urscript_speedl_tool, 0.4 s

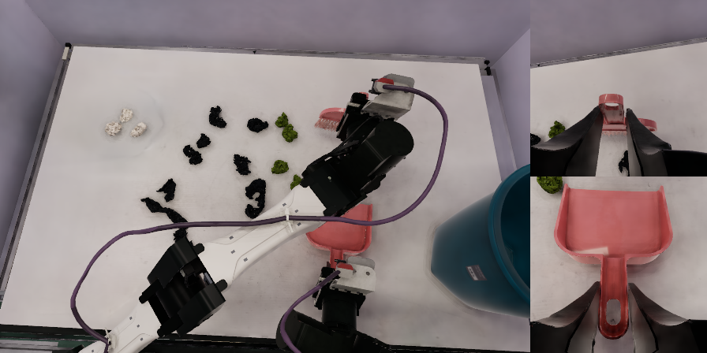R 144 694 55, 18 44 88, 98 -2 -19, 25. L 184 568 350, 18 16 97, 98 6 -19, 21. Camera 763, 0 94 34, 100 -1 0

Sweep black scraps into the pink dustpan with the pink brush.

speedl(in_tool([0.001, 0.000, 0.001, -0.01, -0.01, 0.00]), a=5) # right
rq_move(255) # right
speedl(in_tool([-0.002, 0.000, 0.000, 0.00, 0.00, 0.01]), a=5) # left
rq_move(255) # left
